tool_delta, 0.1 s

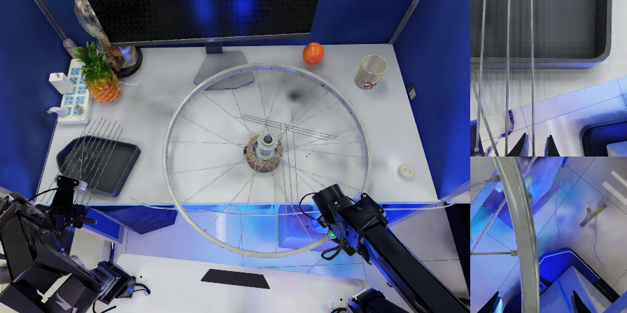R 254 813 154, 25 95 17, 63 -3 -78, 43. L -442 837 223, 16 86 48, 96 -3 -27, 11. Camera 886, -2 91 41, 100 2 0

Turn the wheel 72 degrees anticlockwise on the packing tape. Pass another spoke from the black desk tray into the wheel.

R498497508501500500501 L500497508501499499499
